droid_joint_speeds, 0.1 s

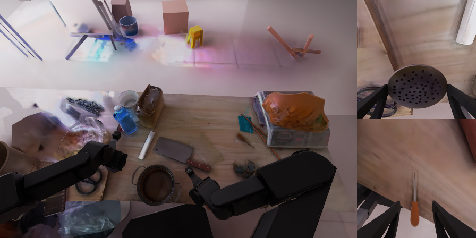R joints -94 53 112 -147 -109 -70 53, 351 -222 43, 1 0 -100, 37 -93 1, 46. L joints 100 -28 -109 101 109 41 -70, 559 115 83, 1 1 -100, -47 -88 -1, 84. Torso joints 140. Base. Camera 354 -120 745, 46 -12 -88, -24 -97 1

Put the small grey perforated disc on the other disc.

[0.00, 0.00, 0.00, 0.00, 0.00, 0.00, 0.00, 0.54, 0.10, 0.20, 0.13, 0.25, 0.10, 0.31, -0.01, 0.40, 0.000, 0.000, 0.000, 0.00]
